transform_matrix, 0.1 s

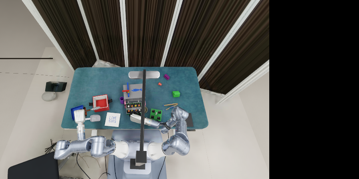R 333 31 110, 70 8 -71, -11 99 1, 28, tips -21 97 107, -39 120 132, -34 78 77, -48 82 64, -65 81 58. L 308 449 170, 64 -12 -75, 76 13 63, 12, tips -6 103 109, 12 111 143, 13 81 72, 32 79 72, 49 80 66. Camera -114 24 1347, 48 1 -88, 2 -100 0
right matrix: -0.707 -0.108 0.699 0.333 -0.070 0.994 0.084 0.031 -0.704 0.010 -0.711 0.110; gripper: 0.028; thumb: -0.021 0.097 0.107; index: -0.039 0.120 0.132; middle: -0.034 0.078 0.077; ring: -0.048 0.082 0.064; little: -0.065 0.081 0.058
left matrix: -0.021 0.765 0.644 0.308 0.984 0.131 -0.124 0.449 -0.179 0.631 -0.755 0.170; gripper: 0.012; thumb: -0.006 0.103 0.109; index: 0.012 0.111 0.143; middle: 0.013 0.081 0.072; ring: 0.032 0.079 0.072; little: 0.049 0.080 0.066

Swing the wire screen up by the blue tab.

right matrix: -0.703 -0.110 0.703 0.337 -0.073 0.994 0.081 0.031 -0.708 0.006 -0.707 0.101; gripper: 0.034
left matrix: -0.019 0.765 0.643 0.308 0.984 0.129 -0.124 0.449 -0.178 0.631 -0.755 0.170; gripper: 0.000
